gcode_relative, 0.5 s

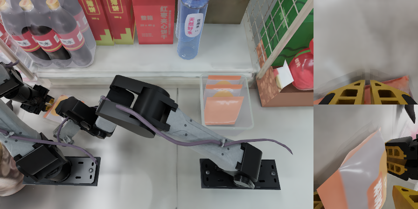R 221 315 44, 38 76 -53, 18 50 85, 53. L 268 409 18, 22 -12 -97, 86 -45 25, 4. Camera -93 -45 783, 43 4 -90, 2 -100 -3

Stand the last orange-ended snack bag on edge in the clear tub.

T1 G91 G1 X0.2 Y-0.9 Z-0.5 A0.0 B0.1 C-0.1 S53.9
T2 G91 G1 X0.0 Y0.6 Z-0.5 A0.0 B0.0 C0.0 S3.6
